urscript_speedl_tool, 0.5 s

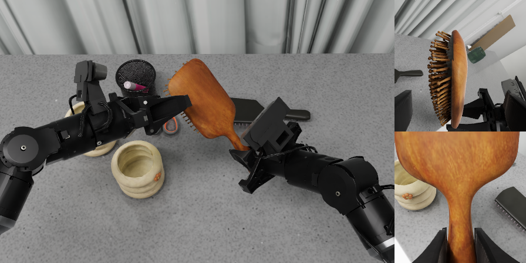R 75 651 320, -59 64 49, 64 -1 77, 24. L -54 542 346, 84 24 49, 49 -73 -48, 79. Camera 861, -1 88 48, 100 1 0

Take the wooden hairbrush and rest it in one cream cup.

speedl(in_tool([0.000, 0.000, 0.000, 0.00, 0.00, 0.00]), a=5) # right
rq_move(255) # right
speedl(in_tool([-0.003, -0.003, 0.059, 0.01, 0.01, -0.01]), a=5) # left
rq_move(71) # left
